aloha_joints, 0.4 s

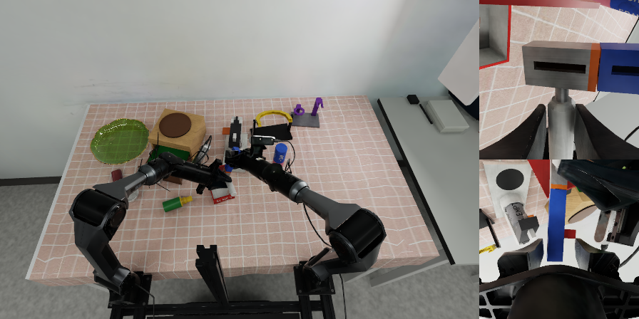R joints 33 83 -49 77 -1 -46, 358 -58 210, 72 48 -50, -27 86 44, 43. L joints -25 103 -62 -74 50 2, 290 -27 139, 1 -82 -58, 36 -54 76, 21. Camera -158 -44 950, 55 -3 -83, -6 -100 0
[-0.438, 1.799, -1.088, -1.284, 0.877, 0.043, 0.20, 0.576, 1.451, -0.859, 1.340, -0.012, -0.803, 0.43]

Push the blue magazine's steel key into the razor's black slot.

[-0.438, 1.799, -1.088, -1.284, 0.877, 0.043, 0.08, 0.508, 1.460, -0.937, 0.760, 0.159, -0.249, 0.44]
